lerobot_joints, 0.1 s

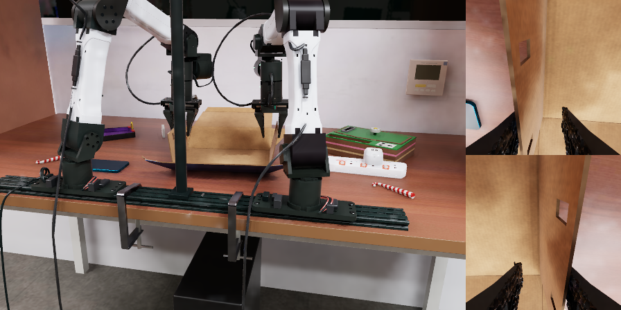R joints 20 106 79 -65 2 14, 314 -144 86, -1 -4 -100, 10 -99 4, 35. L joints -28 104 77 -65 -1 -34, 286 104 83, -3 3 -100, 11 -99 -4, 34. Camera -749 -257 367, 93 19 -31, 20 -98 1
{"right_j1.pos": 19.7, "right_j2.pos": 105.8, "right_j3.pos": 79.0, "right_j4.pos": -64.7, "right_j5.pos": 2.1, "right_j6.pos": 13.6, "right_grip.pos": 40, "left_j1.pos": -28.3, "left_j2.pos": 104.2, "left_j3.pos": 76.7, "left_j4.pos": -64.9, "left_j5.pos": -1.1, "left_j6.pos": -33.6, "left_grip.pos": 39}

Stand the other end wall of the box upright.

{"right_j1.pos": 20.6, "right_j2.pos": 106.1, "right_j3.pos": 81.2, "right_j4.pos": -65.5, "right_j5.pos": 0.6, "right_j6.pos": 14.0, "right_grip.pos": 38, "left_j1.pos": -28.8, "left_j2.pos": 104.4, "left_j3.pos": 79.4, "left_j4.pos": -65.0, "left_j5.pos": 0.2, "left_j6.pos": -34.6, "left_grip.pos": 39}
